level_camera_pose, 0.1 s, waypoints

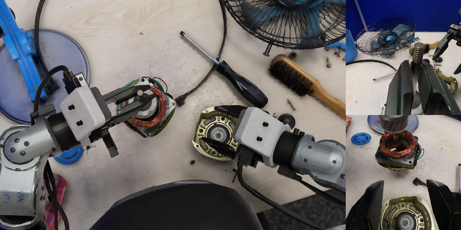R 65 581 100, -80 46 38, 41 -3 91, 45. L -37 508 129, 87 18 46, 45 10 -89, 8. Camera 709, 0 98 19, 100 0 0
R516645275420546538541497591045 L491627282587518546545510411008

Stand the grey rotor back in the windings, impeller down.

R523655272426550545556507583038 L491627282587517545544509411000
